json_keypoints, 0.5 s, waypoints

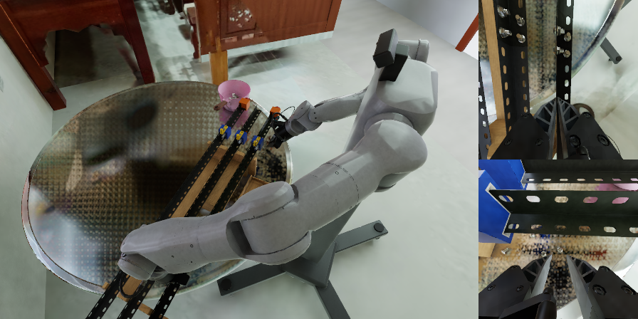R 339 -146 40, 53 2 -85, 2 -100 -1, 25. L 389 527 103, -1 -6 -100, -100 -2 1, 2. Camera 120 640 940, 26 -56 -78, -91 -42 0
{"right": {"points": [274.5, -148.0, 141.0, 338.3, -123.8, 39.8, 339.0, -168.4, 39.4]}, "left": {"points": [390.2, 534.2, 223.2, 378.3, 527.1, 103.5, 400.3, 527.6, 103.3]}}

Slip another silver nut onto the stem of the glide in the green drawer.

{"right": {"points": [274.9, -148.8, 140.5, 338.3, -125.4, 39.0, 339.0, -169.1, 38.8]}, "left": {"points": [390.1, 534.2, 223.3, 379.1, 527.3, 103.5, 399.1, 527.8, 103.4]}}
